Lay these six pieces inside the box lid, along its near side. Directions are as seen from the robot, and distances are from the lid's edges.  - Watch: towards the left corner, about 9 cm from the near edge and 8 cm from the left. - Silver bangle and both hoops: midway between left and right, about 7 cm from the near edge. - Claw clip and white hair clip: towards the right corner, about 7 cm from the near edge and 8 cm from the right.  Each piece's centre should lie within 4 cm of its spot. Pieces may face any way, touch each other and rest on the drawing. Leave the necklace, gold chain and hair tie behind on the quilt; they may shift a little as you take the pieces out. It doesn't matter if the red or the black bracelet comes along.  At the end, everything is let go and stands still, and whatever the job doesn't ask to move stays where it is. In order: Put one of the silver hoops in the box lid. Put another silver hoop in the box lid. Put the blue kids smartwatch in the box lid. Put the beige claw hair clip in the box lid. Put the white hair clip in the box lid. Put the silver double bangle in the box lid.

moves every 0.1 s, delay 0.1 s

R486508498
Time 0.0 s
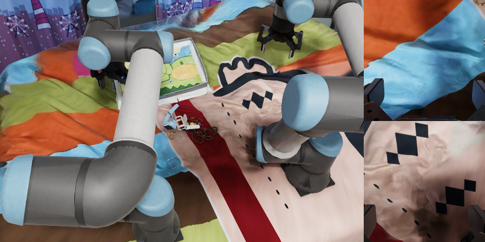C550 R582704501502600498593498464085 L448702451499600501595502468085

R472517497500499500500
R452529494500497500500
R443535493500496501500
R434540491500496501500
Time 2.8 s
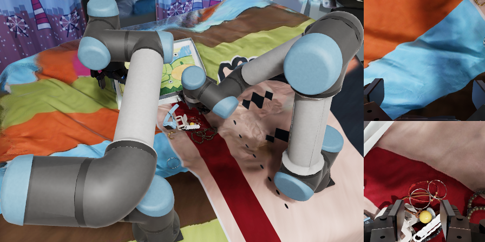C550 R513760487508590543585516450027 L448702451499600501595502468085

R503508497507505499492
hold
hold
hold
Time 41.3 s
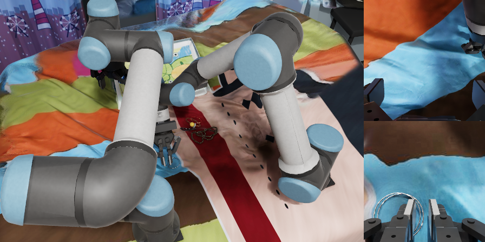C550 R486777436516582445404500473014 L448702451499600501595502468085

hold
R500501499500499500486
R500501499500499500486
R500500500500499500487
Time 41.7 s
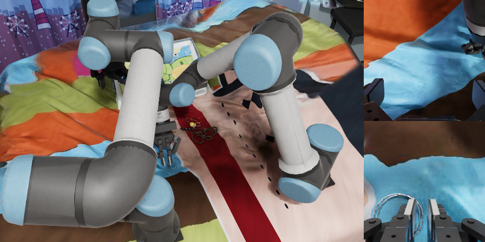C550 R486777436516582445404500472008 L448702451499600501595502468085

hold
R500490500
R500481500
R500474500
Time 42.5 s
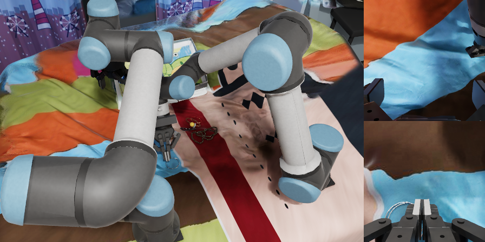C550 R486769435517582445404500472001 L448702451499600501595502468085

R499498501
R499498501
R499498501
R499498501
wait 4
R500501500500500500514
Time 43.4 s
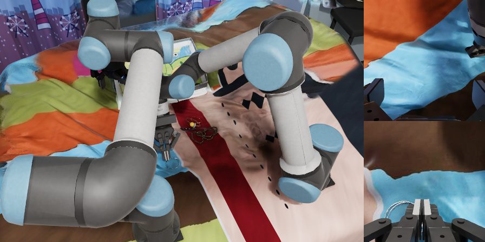C550 R486768436517582445404500472001 L448702451499600501595502468085

R500502500500500500509
R500503500500500500509
R500504500
R501505499
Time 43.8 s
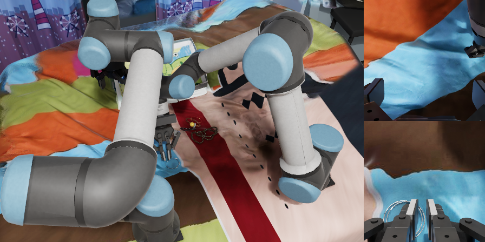C550 R486768436516582445404500472010 L448702451499600501595502468085

R501505499
R501505499
R501505499
R501506499
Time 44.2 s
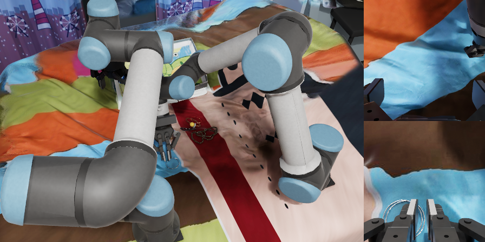C550 R486769436516582445404500472010 L448702451499600501595502468085

R501506499
R501506499
R501506498
R501506498
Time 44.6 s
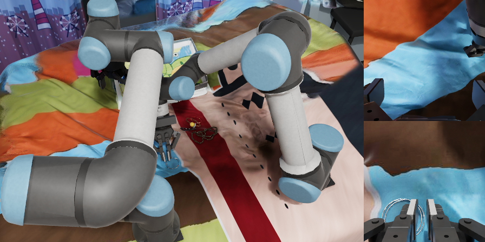C550 R486770436516582445404500472010 L448702451499600501595502468085

R501506498
R501506499
R501505499
R501505498
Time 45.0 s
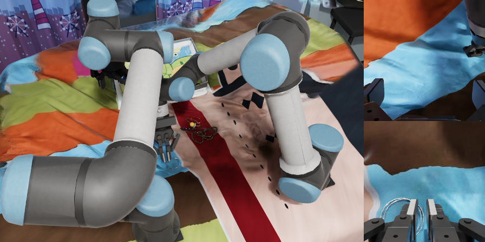C550 R486771436516582445404500472010 L448702451499600501595502468085

R501506498
R501506498
R501506499
R501506498
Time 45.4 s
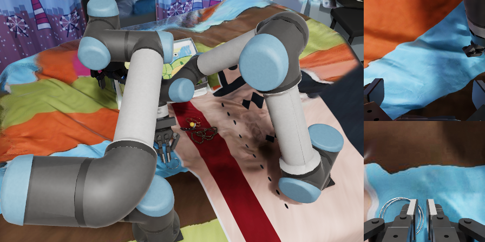C550 R486771436516582445404500471010 L448702451499600501595502468085

R501506498
R501506498
R501506499
R501506499
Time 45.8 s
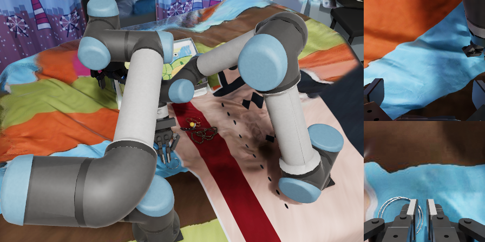C550 R485773436516582445404500471010 L448702451499600501595502468085

R501505498
R502505498
R502506498
R502506499
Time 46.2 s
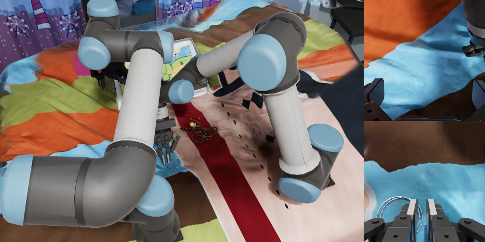C550 R485773435516582445404500471010 L448702451499600501595502468085

R501506499
R501506499
R501506499
R501506499
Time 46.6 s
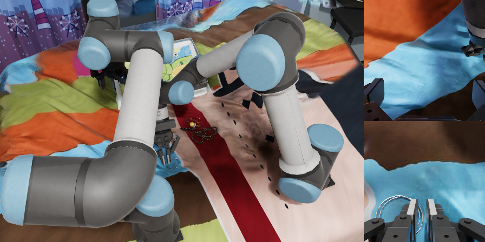C550 R485774435516582445404500471010 L448702451499600501595502468085

R502506499
R502506499
R502506499
R501505499
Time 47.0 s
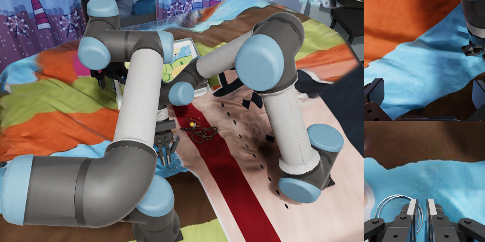C550 R485775435516582445404500471010 L448702451499600501595502468085

R501506499
R501506499
R501505499
R502505499
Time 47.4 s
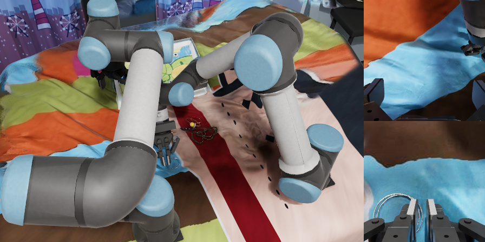C550 R485776435516582445404500471010 L448702451499600501595502468085

R502505499
R502505499
R501504499
R501503499
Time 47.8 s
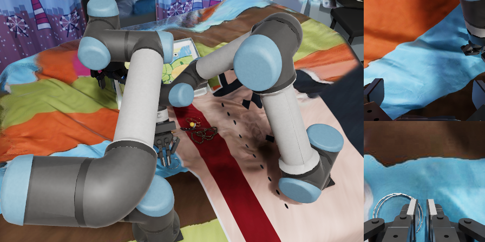C550 R485777435516582445404500471010 L448702451499600501595502468085

R501503499
R501502499
hold
hold
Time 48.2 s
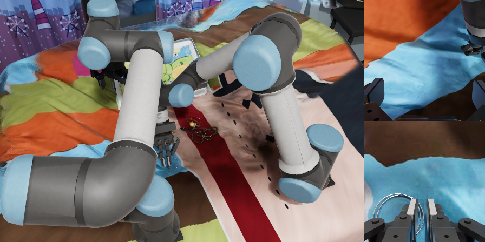C550 R486777435516582445404500472010 L448702451499600501595502468085

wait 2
R500500500500500500490
R500500500500500500490
R500500500500500500491
hold
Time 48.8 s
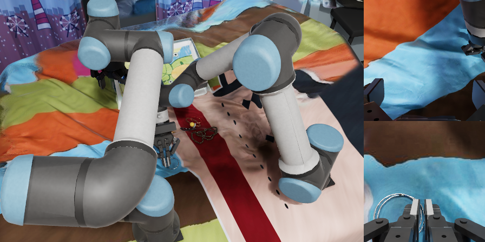C550 R486777435516582445404500472005 L448702451499600501595502468085

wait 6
R500491500
R500482500
R500474500
R499473501
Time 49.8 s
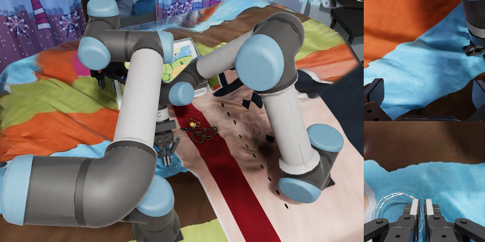C550 R486774435517582445404500472005 L448702451499600501595502468085

R499482501
R498491501
R499497501
R499497501
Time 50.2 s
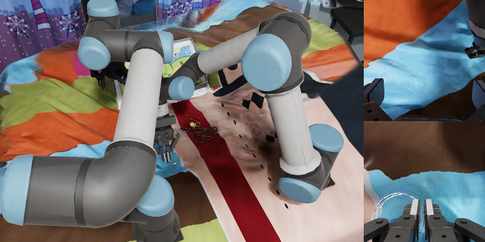C550 R486769435517582445404500472005 L448702451499600501595502468085

R499498501
R499498501
R499498501
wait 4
R499494512
R497488524
R495480544
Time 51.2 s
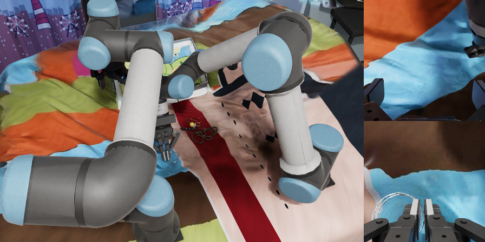C550 R485767439517582445404500472005 L448702451499600501595502468085

R493478555501500500496
R492481567503500500496
R491487570504500500496
R492492573504500499496
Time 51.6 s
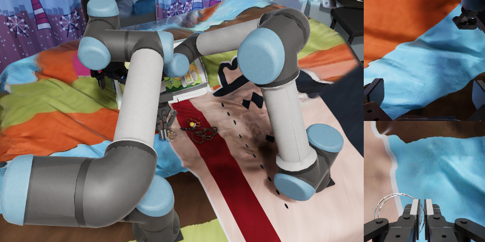C550 R482759461516584448404501471005 L448702451499600501595502468085

R492494573504500499496
R492495573505500499496
R492495573505500499496
R492496573504500499496
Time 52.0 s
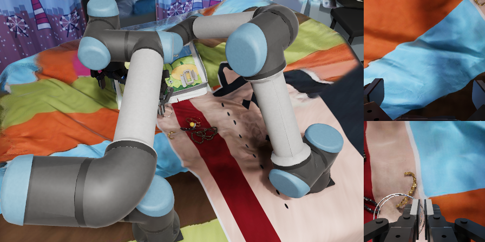C550 R478756487517587453404503471005 L448702451499600501595502468085

R492496573504500499496
R492499571504500499496
R492500569504500499496
R493506564504500499496
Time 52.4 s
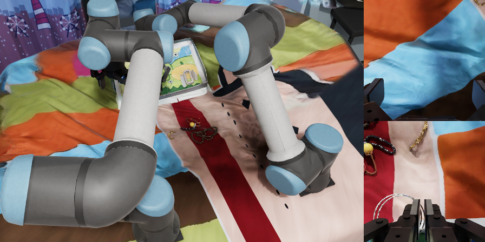C550 R475754513517589458404505472005 L448702451499600501595502468085

R493509560504500499496
R496518541
R498523526
R501524509
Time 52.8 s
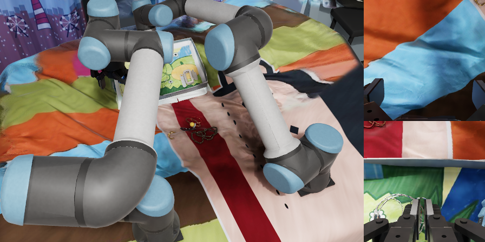C550 R472758529518590461404507472005 L448702451499600501595502468085

R500520505
R501514500
R501510500
R501506500500500499514
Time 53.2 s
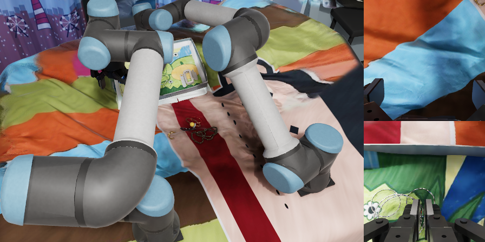C550 R472762530518590461404507472005 L448702451499600501595502468085

R501505500500500499510
R501505500500500499510
R500505499
R500503499
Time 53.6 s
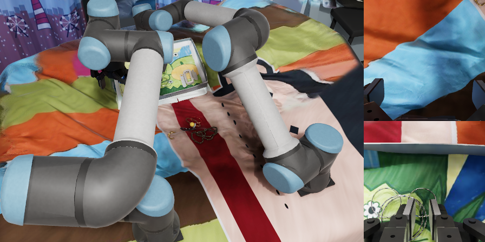C550 R473763530519590461404508472015 L448702451499600501595502468085

hold
hold
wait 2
R499489503501500501500
R499477507
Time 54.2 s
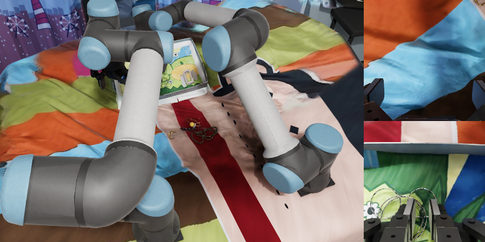C550 R473763530519590461404508472015 L448702451499600501595502468085

R504458510503500503500
R508446512504501505500
R513440511506501507540
R513440511506501507540
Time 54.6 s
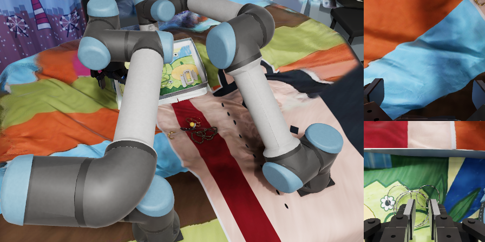C550 R474749533515592464404505472015 L448702451499600501595502468085

R513451508505501505540
R510461507504501504540
R506479503502500502540
R503489502501500502533
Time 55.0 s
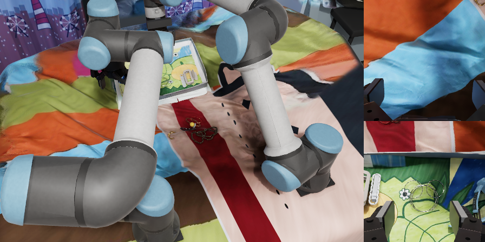C550 R478733536509595470404500473065 L448702451499600501595502468085

R502496501500500501521
R501497501500500501508
R502497501
R501497501
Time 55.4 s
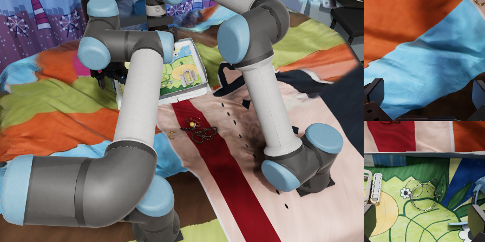C550 R478733536508595470404500473085 L448702451499600501595502468085

R501497500
hold
hold
hold
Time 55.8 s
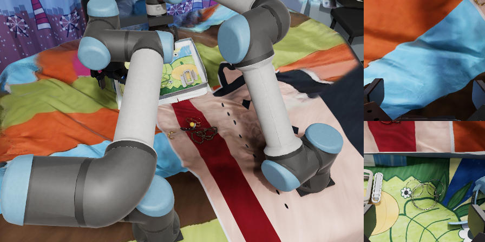C550 R478732536508595470404499473085 L448702451499600501595502468085

hold
hold
hold
hold
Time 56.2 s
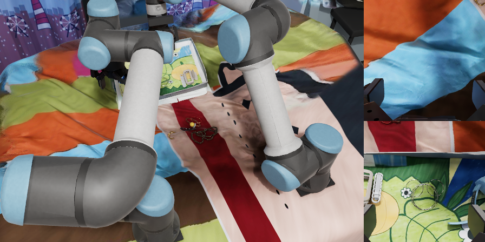C550 R478732536508595470404499473085 L448702451499600501595502468085

hold
hold
hold
hold
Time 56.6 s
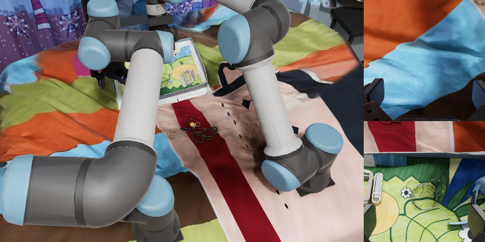C550 R478732536508595470404499473085 L448702451499600501595502468085

hold
hold
hold
hold
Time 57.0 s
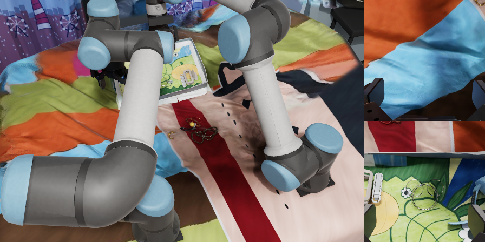C550 R478732536508595470404499473085 L448702451499600501595502468085

done
